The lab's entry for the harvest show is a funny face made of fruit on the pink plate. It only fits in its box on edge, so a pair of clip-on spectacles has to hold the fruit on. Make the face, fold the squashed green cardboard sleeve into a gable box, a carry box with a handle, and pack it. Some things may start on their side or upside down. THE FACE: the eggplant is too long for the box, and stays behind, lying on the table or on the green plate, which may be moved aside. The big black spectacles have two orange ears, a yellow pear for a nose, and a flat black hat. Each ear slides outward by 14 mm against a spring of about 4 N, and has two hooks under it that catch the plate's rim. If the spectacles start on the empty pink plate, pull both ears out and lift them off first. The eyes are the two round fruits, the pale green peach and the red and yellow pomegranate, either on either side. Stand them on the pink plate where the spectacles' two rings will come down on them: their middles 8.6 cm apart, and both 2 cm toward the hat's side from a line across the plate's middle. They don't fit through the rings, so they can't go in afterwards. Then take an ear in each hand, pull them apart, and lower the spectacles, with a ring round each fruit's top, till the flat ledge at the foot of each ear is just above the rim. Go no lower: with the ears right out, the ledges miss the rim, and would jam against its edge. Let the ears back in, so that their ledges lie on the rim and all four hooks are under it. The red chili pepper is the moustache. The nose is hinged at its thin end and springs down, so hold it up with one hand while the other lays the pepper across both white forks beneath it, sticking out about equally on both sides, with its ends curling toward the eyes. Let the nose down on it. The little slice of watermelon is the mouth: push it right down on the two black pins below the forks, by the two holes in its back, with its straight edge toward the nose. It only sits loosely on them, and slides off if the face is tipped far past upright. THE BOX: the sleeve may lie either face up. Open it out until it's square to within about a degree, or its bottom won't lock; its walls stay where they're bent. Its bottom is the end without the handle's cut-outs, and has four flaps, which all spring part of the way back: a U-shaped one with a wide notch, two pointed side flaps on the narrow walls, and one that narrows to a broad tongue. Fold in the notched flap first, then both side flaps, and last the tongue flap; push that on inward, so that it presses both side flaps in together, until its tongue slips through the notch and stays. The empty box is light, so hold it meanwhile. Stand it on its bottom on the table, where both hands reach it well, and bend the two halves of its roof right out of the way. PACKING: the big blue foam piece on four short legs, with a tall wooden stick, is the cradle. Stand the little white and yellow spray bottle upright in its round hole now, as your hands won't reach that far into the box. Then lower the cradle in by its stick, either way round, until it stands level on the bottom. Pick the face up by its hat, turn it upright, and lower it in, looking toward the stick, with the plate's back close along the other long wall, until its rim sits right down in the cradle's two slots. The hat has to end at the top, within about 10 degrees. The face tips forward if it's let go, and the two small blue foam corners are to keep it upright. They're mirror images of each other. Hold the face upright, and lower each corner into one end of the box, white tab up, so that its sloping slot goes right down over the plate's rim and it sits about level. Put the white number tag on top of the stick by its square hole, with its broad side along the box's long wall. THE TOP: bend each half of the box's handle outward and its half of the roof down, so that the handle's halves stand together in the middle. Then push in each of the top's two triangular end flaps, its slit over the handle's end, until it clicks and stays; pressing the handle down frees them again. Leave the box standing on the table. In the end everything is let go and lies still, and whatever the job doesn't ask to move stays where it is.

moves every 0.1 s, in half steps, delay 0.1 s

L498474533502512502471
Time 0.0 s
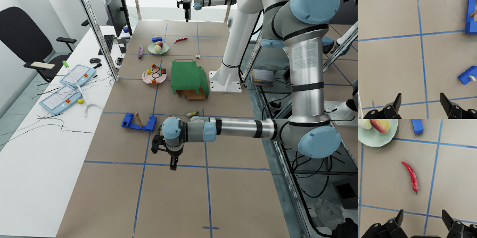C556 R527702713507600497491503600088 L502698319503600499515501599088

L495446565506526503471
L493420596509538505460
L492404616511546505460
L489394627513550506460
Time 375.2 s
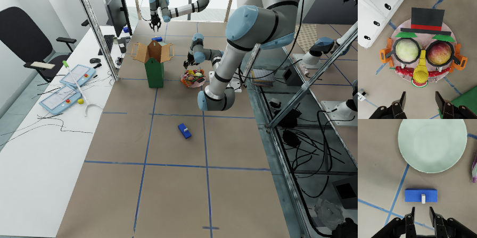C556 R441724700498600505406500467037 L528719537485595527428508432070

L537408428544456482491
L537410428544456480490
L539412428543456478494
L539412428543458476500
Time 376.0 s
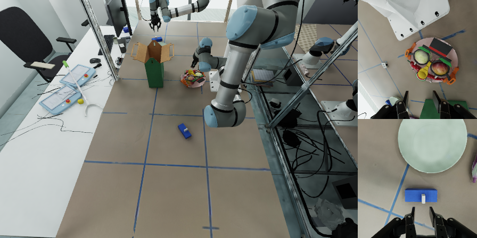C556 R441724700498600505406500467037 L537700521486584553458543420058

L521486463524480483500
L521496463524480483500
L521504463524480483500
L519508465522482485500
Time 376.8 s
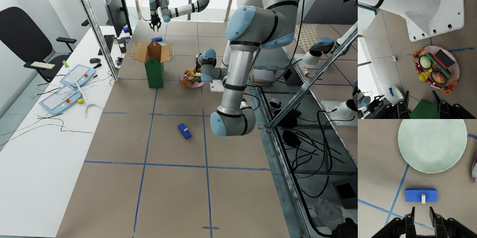C556 R441724700498600505406500467037 L541699512487574566479563425055

L514532472516486486500
L514534472516486486500
L514534472516486486500
L514536472516486486500
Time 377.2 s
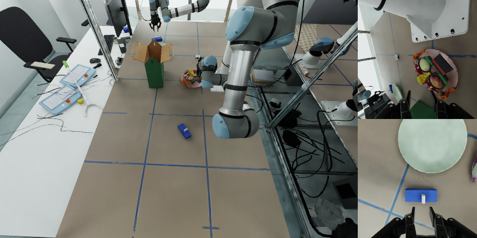C556 R441724700498600505406500467037 L543702508487570570487569429047

L516536470518486485500
L514536472516486486500
L516536470516488486500
L516536470516488484500
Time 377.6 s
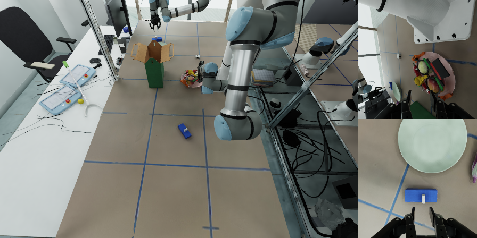C556 R441724700498600505406500467037 L545706505487565575495575434046

L516538470518488483500
L516538470518488481500
L514538472518490481500
L514536470516490482500
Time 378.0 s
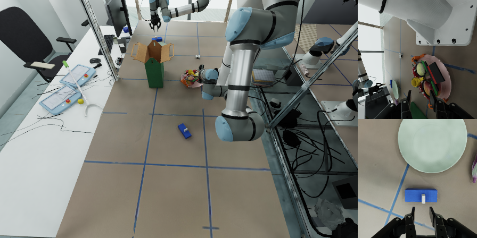C556 R441724700498600505406500467037 L547710502488561578504579439046

L514536472516490484500
L514534472516492484500
L513532474514492486500
L513530476514492486500
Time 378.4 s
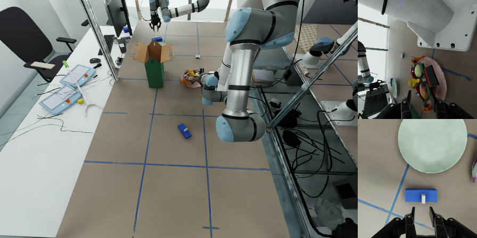C556 R441724700498600505406500467037 L549714498489556582512583445046

L511528478512492486500
L509524481511494488500
L508522483509494491500
L508520485507494491500
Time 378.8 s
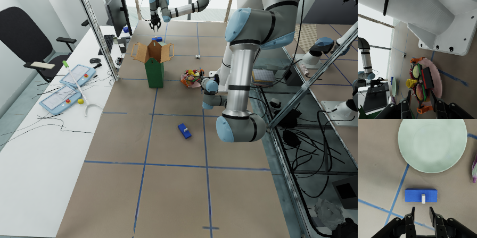C556 R441724700498600505406500467037 L550717496489552585518585450046

L506518485507496493500
L506518487507496493500
L506516487507496493500
L504516487505496493500
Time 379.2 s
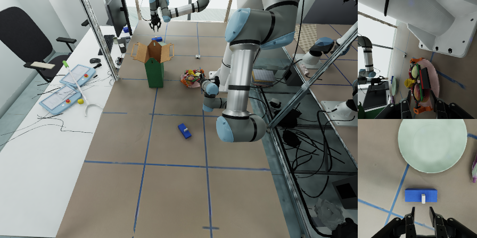C556 R441724700498600505406500467037 L551719494490550586522586453046

L505514489505496493500
L505512489505496493500
L505512491503496495500
L503510492503498495500
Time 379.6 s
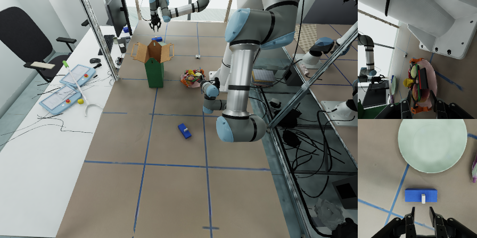C556 R441724700498600505406500467037 L551720493490548587525586455046

L503510494
L503510494504498497500
L503510494
L503510494503498495500
